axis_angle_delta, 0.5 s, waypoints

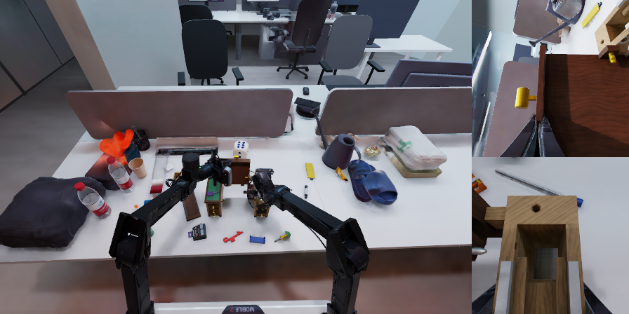R 460 -103 110, 65 -1 -76, -2 -100 0, 62. L 520 41 235, 58 -80 -17, -28 1 -96, 6. Camera -57 29 865, 69 -2 -72, -2 -100 1

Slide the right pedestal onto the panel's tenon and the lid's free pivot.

right position: -0.2 0.0 0.0; rotation: 0.56 0.10 -0.82 0.6; gripper: 2.1
left position: 0.0 0.0 0.0; gripper: 0.0
